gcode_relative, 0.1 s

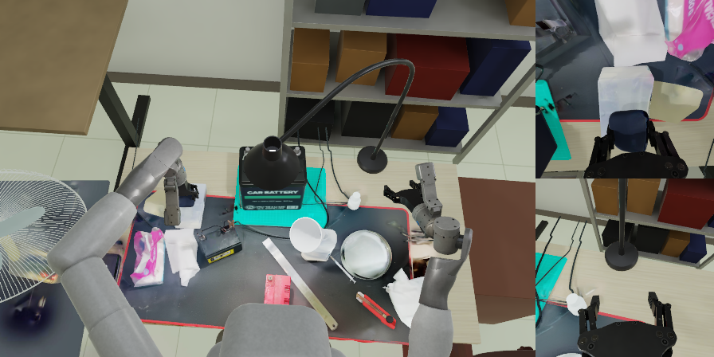R 573 -335 144, 78 21 -59, 27 -96 1, 72. L 512 306 84, 0 0 -100, -8 100 0, 46. Camera 29 24 1251, 44 3 -90, 7 -100 1

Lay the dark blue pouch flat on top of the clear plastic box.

T2 G91 G1 X-0.3 Y-0.3 Z-4.1 A0.0 B0.0 C0.0 S1.2
